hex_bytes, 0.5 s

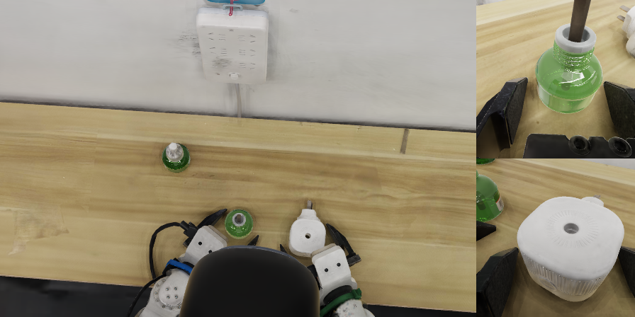R 110 1167 203, -38 38 85, 91 0 40, 77. L 1 1167 224, 59 40 70, 76 1 -64, 62. Camera 1175, 0 96 28, 100 0 0

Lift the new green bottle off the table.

97F80072C8097F07F60B186080B65D80D7F47F63AD
